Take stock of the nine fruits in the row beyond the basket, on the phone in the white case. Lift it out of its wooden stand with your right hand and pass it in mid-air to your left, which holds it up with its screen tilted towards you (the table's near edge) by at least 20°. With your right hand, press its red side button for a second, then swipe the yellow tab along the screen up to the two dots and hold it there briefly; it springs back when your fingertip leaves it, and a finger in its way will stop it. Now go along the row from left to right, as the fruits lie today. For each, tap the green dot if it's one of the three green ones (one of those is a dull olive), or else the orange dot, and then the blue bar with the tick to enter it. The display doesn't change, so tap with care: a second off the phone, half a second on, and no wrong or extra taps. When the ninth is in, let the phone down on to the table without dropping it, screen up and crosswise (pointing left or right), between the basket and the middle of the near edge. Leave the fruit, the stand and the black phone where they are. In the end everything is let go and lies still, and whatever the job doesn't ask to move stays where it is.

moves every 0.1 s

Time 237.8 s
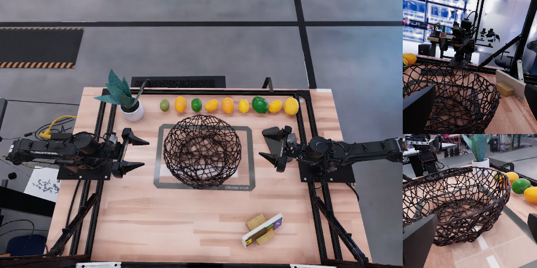C565 R553722338407518531534516593080 L449708324600497493492481402080

R499500497500499499500
R496499490499495497500
R493498479499489493500
R490498469499484490500
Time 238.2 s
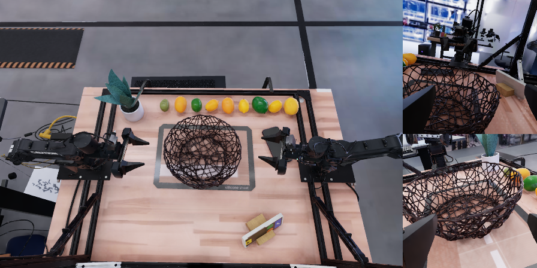C565 R551721332405525521525515596080 L449708324600497493492481402080

R489499458498479487500
R489500450497476484500
R490502444497474482500
R492505439497473481500
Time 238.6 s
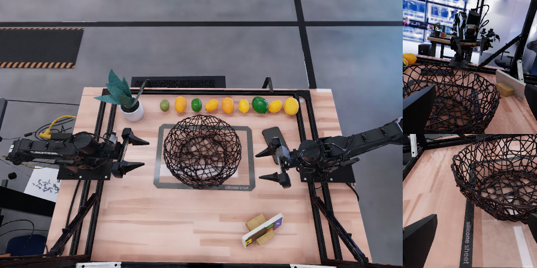C565 R547722315410543493500516599080 L449708324600497493492481402080

R495507437497473480500
R500509436497474480500
R504511438498475480500
R507512442498478481500
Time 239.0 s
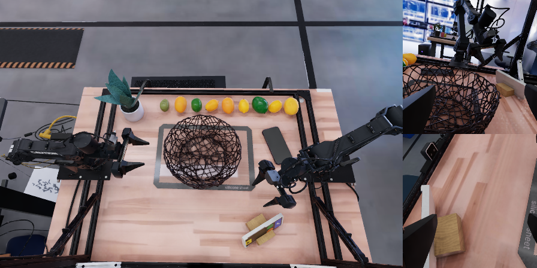C565 R547727287438567459467526591080 L449708324600497493492481402080

R509511449498481483500
R510511458499484486500
R508509469499488489500
R505505482500493493500
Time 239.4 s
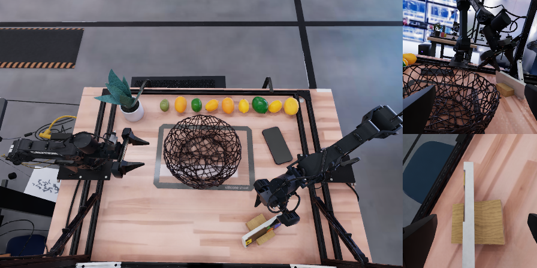C565 R550731272461576447456535583080 L449708324600497493492481402080

R502502493500498497500
hold
hold
hold
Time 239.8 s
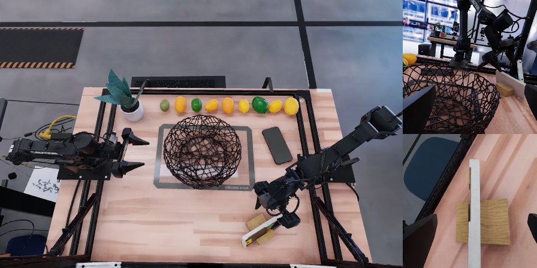C565 R550731271463576447455536582080 L449708324600497493492481402080

hold
R499503498500500500490 L504498496499499500472
R498505496500500501490 L507496491499499500472
R499505497500500500494 L506496494499499499482
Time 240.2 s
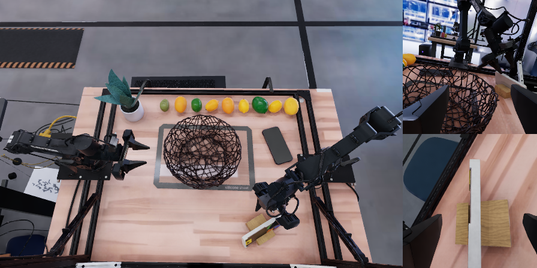C565 R550732270463576447455535582071 L451707322600497494493480402054

R499505497 L506498494
R499505496 L508499491499499501500
R499505495 L509498490
R499506495 L510497491499498501500
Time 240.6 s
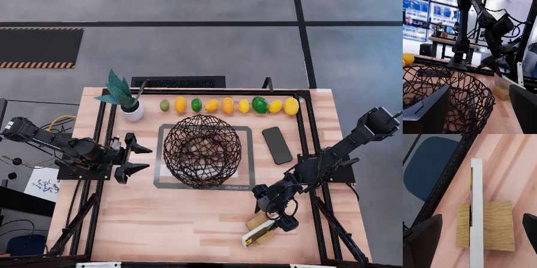C565 R549734268463576446455536582071 L454706318600498495494479402053

R499506496 L510497490
R499506496 L509497490499498500500
R499506495500500500495 L509497490
R498506495500500500495 L510497489500498500500
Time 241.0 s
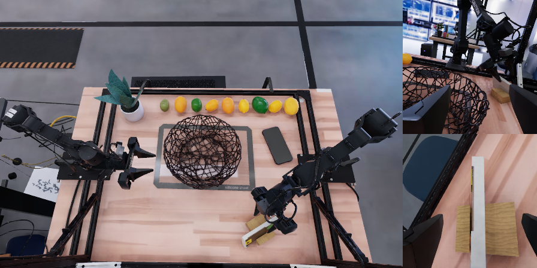C565 R549737266463576447455536582068 L457705313600498497496479402053

R499505496 L510497490
R499506496500500500490 L509497489499498500500
R499506495500501500490 L509497490
R498506495500500500494 L509496490
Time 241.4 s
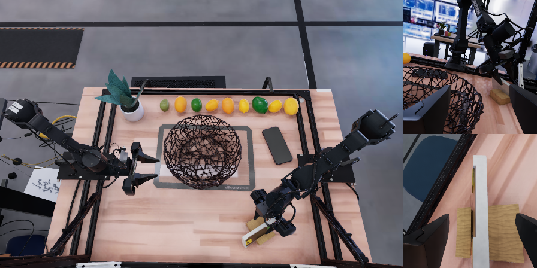C565 R548739265463576447455536582058 L461704309600499499499479402053

R498506496500500500491 L510497490500498501500
R498506496500500500491 L510497490
R498505495500500500494 L509497490499498500500
R498506496500500500490 L509497490
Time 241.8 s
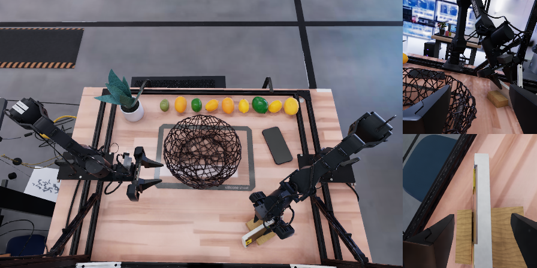C565 R548741263463576447455536582048 L465703304600500501500478402053

R498506496500500500491 L510496490499498500500
R497506496500500500494 L510497490
R498506496500500500495 L509497489
R498505496 L509497490499499500500
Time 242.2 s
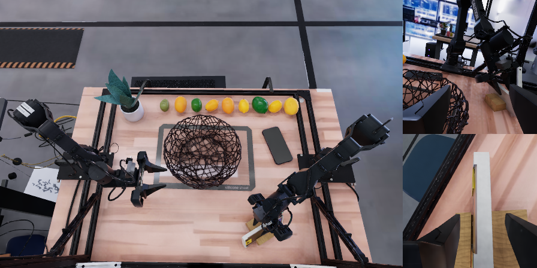C565 R547744262463576447455535582038 L469702300600500502502478403053

R497505496 L510496490499498500500
R497506495 L510496490
R497506496 L510497490500498500500
R496505496 L509497489
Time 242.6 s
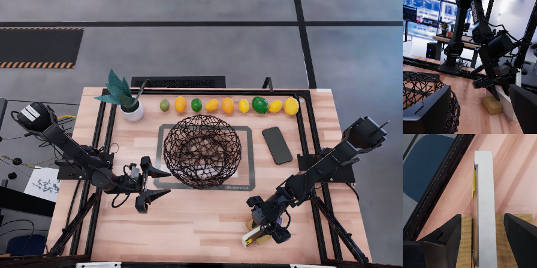C565 R546746260463576447455535582037 L472701296600500505504477403053

R497504496 L509496489499499501500
R497504496 L509497490499499501500
R498504496 L510498490
R498504497 L510497490500498500500
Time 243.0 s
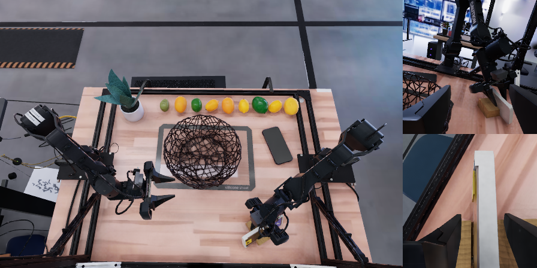C565 R545748259463576447455535582037 L476700292600501506506476403053

R498503498 L509497489
R499502498 L509497490499498500500
L506499494
R499500499499500500463 L505498494
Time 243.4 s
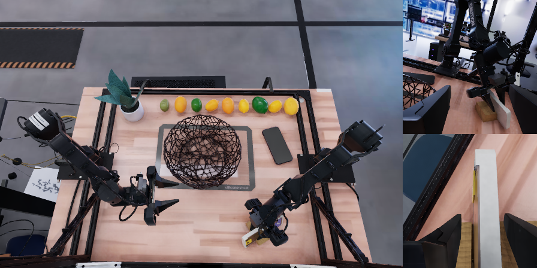C565 R544749258463576447455535582030 L479698288600500508508476403053

R499500499499500500463 L505498493
R500500500500500500477 L507498493
R501500500500500500488 L506499494500498500500
R500500500500500500488 L504499496
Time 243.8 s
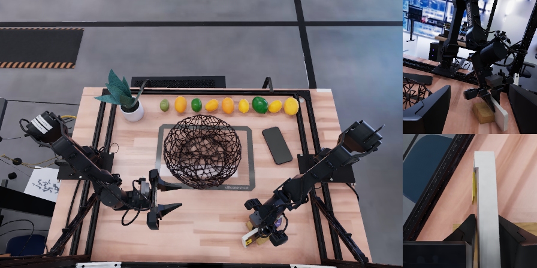C565 R544748258462576447455535582013 L481698285600500509509476403053

R500500500500500500488 L504499496
L505499496
L504499495
L504499496
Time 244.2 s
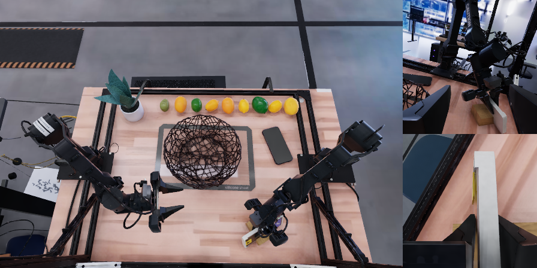C565 R544748258462576447455536582013 L483697283600500510510476404053

L503500496500499501500
L503498496
L503499497
L503499498
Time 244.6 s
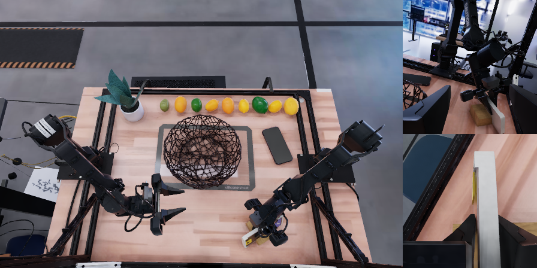C565 R544748258462576447455536582013 L484697282599501511510476404053

L503499497
L503500496
L503499497499499500500
L503499497
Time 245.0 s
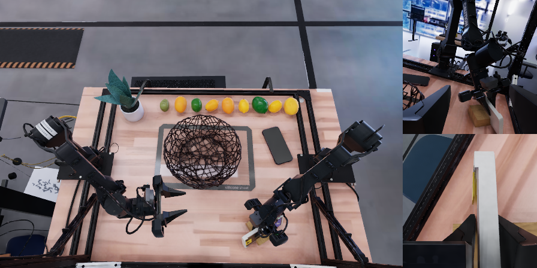C565 R544748258462576447455536582013 L485696280599501511511475404053

L503499497
L504500497
L503499498
hold
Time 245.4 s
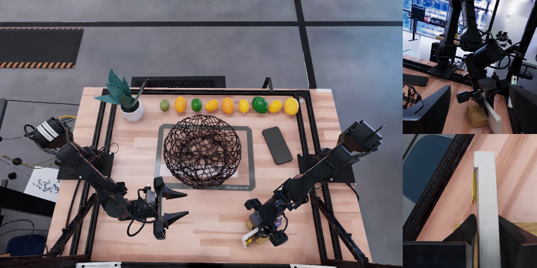C565 R544748258462576447455536582013 L486696279599501511511475404053

hold
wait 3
R500496500
R500492500
R498485502
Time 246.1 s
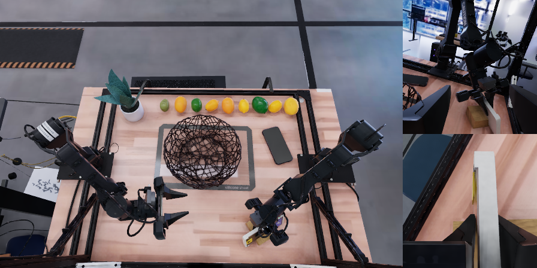C565 R545748259463577448456535583013 L486696279599501511511475404053

R496481504
R494475505
R495472506
R491467509499501501490
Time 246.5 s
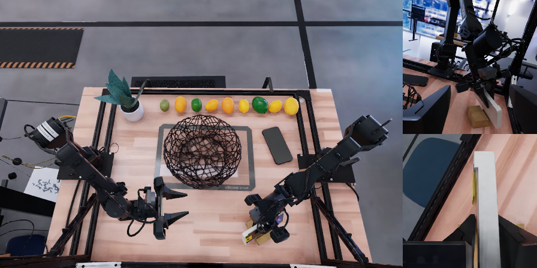C565 R543738261463577448456535583013 L486696279599501511511475404053

R488465511500502502490
R480462512500506504490
R474462514500508506490
R469462515500510507490
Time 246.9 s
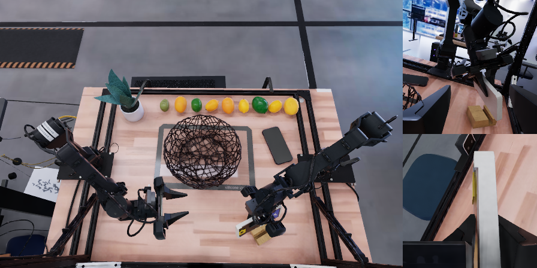C565 R536726266457575450460533585013 L486696279599501511511475404053

R467462515500511508490
R467463515500511508490
R467464515500511507490
R468463515500512507490
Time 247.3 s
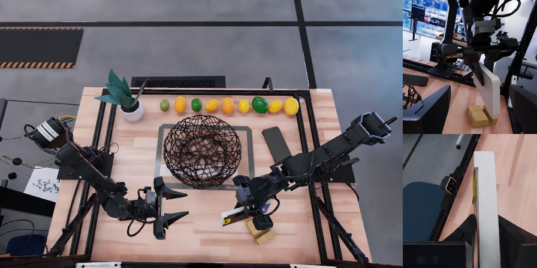C565 R523712272443571459470529591013 L486696279599501511511475404053

R468463515500512508490
R470466514500511507490
R472469513500509506490
R477472510500508506490
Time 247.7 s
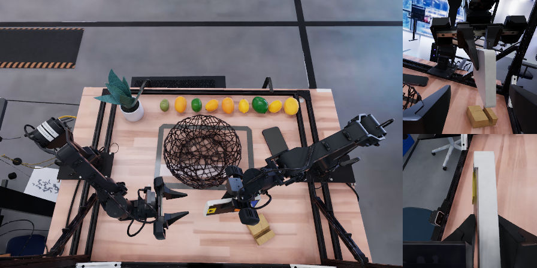C565 R510699278430565470483526595013 L486696279599501511511475404053

R481476509500507505490
R485482507500505504490
R488486505500504503490
R494492502
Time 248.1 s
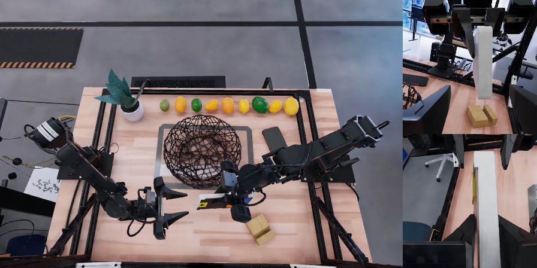C565 R504693281426562475488524596013 L486696279599501511511475404053

R498495501
R500497500
R500497500
R499497500
R499497500
R500498500
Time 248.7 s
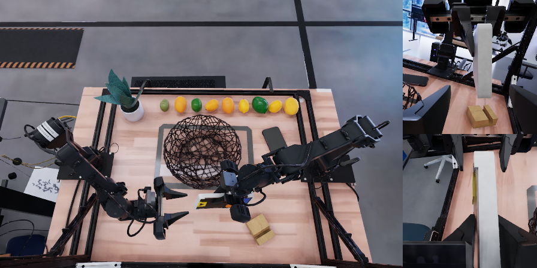C565 R504693281425562475488524596013 L486696279599501511511475404053

R500498500
hold
hold
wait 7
L515504500500499500488
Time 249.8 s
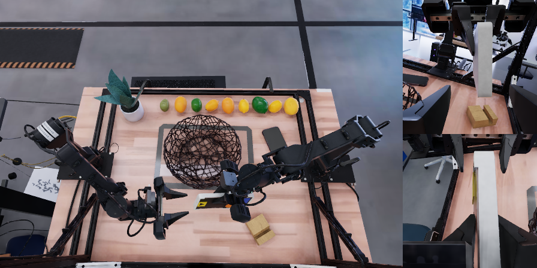C565 R504692281425562475488524596013 L486696279599501511511475404053

L528507500500499500488
L522505500500500500493
L518503499500500499494
L519504499500500499494
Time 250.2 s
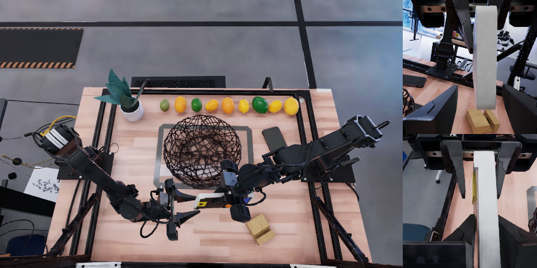C565 R504692281425562475488524596013 L496699279599501513512475404039

L520505501
L516503500
L512503500
L510502500
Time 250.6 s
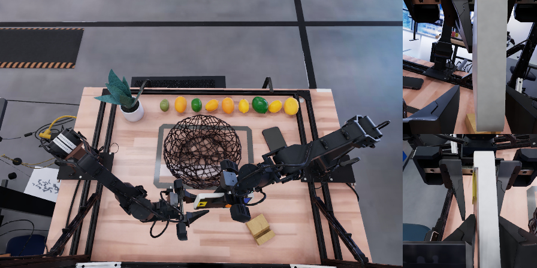C565 R504692281425562475488524596013 L502700278599501512512475404036

L508501500
L506501500
L505501500
L505501500
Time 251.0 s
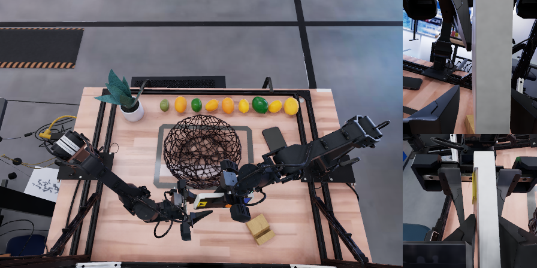C565 R504692281425562475488524596013 L505701278599501512512475404036

L505500500
L505501500
L504500500
L502500500499500500464
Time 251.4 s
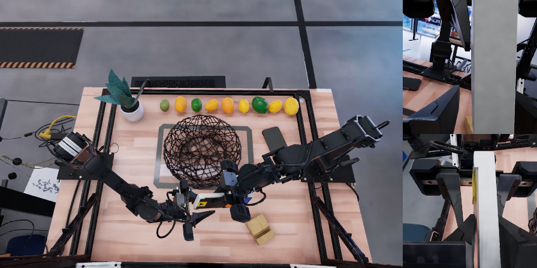C565 R504692281425562475488524596013 L506702278599501512512475404030

L500500501499500500464
L500500500500500500477
L500500500500500500487
L500499500500500500487
L500500500500500500487
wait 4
R500499500500500500524
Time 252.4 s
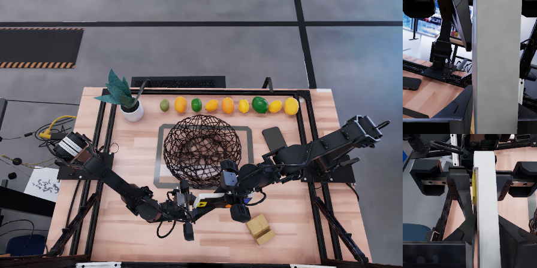C565 R504692281425562475488525596015 L506702278599501513512474404013

R500500500500500500524
R500500499500499500519
R500502500
hold
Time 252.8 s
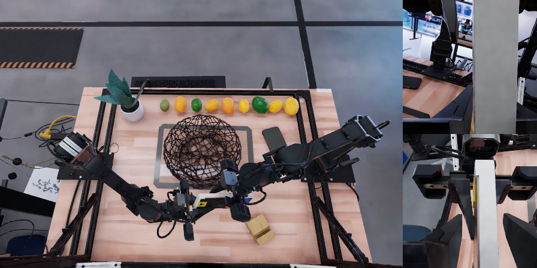C565 R504691281425561475488525596035 L506702278599502513513475404013

hold
hold
R504497502501501500500
R508492502
R510489503502500500500
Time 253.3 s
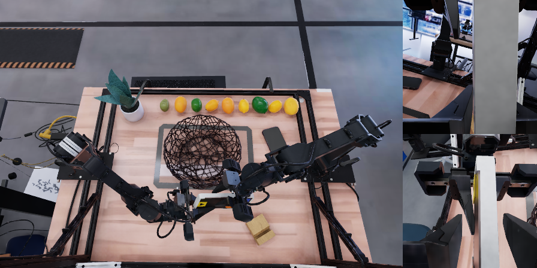C565 R506690281425562476488524596035 L506702278599502513513475404013

R510488505
R510488505 L500500500498500500490
R510488505
R509488506 L499500501498499499490
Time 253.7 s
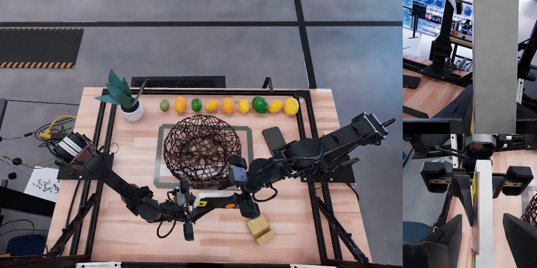C565 R509686283425562477488523597035 L506702278599501513512473405013

R509489505
R510489504503502501465 L500500501497499499490
R511489503506503502465 L500500501495499499490
R512490502507503502478 L499500502494498499490
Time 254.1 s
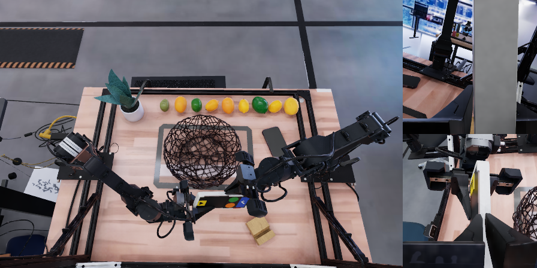C565 R513682285424562481490519598003 L506702279599501514513470406013

R508493501504501501500 L499500501495499499490
R505498496509503502500 L499500502492498498490
R504502492515506502500 L498500503487496496490
R505505491519507503500 L498499504483495495490
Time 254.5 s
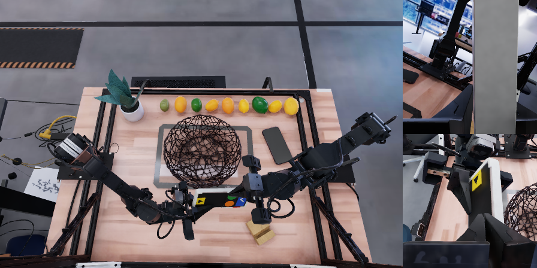C565 R516681282422562495495501600000 L506701279598499518516456412013

R505506494518507503500 L497498505481495495490
R503509495515505502500 L498498504484496496490
R502512497511503502500 L498499503487496497490
R501514498510503502500 L498499503489497497490
